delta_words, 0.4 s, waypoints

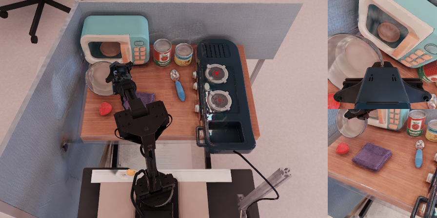R -134 781 580, -23 66 72, 81 -28 52, 5. Camera 891, 2 87 49, 100 -2 0

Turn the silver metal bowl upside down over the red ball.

R left 13 up 18 near 27 tipaway 22 ccw 10 tipright 12 close 5
